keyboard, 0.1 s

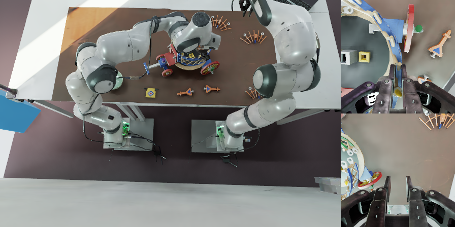R 406 767 751, 5 100 -2, 100 -5 -2, 26. L 189 914 587, 19 97 13, 46 3 -89, 12. Camera 1142, 0 97 25, 100 0 0

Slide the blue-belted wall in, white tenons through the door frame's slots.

R> x1 L> f7 w1 x12
